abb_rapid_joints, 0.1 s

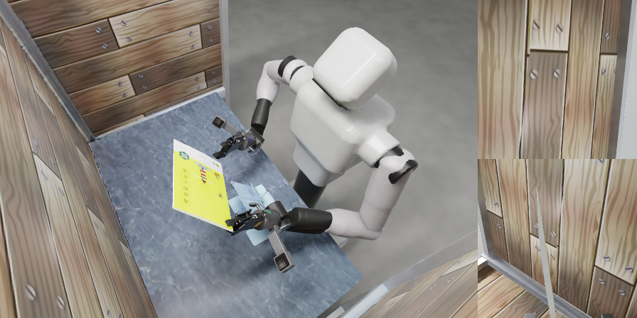R joints -28 48 -27 -121 110 -32 50, 338 -154 303, 74 33 58, 62 0 -79, 44. L joints -2 13 28 -111 -98 -29 -31, 465 126 415, 69 -1 73, -72 8 68, 7. Camera 570 357 1075, -29 -48 -83, -86 51 0
T_ROB_R: MoveAbsJ [-28.0,48.5,-26.8,-121.0,110.3,-31.7,50.2], vmax, fine, tool0;
T_ROB_R: g_MoveTo 43.6;
T_ROB_L: MoveAbsJ [-2.1,13.1,28.4,-111.2,-97.9,-28.5,-30.7], vmax, fine, tool0;
T_ROB_L: g_MoveTo 6.8;

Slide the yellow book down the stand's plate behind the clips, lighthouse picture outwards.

T_ROB_R: MoveAbsJ [-31.2,52.0,-24.8,-121.1,112.5,-30.0,52.2], vmax, fine, tool0;
T_ROB_R: g_MoveTo 43.8;
T_ROB_L: MoveAbsJ [-1.7,14.2,28.2,-111.4,-98.3,-27.4,-30.9], vmax, fine, tool0;
T_ROB_L: g_MoveTo 0.0;
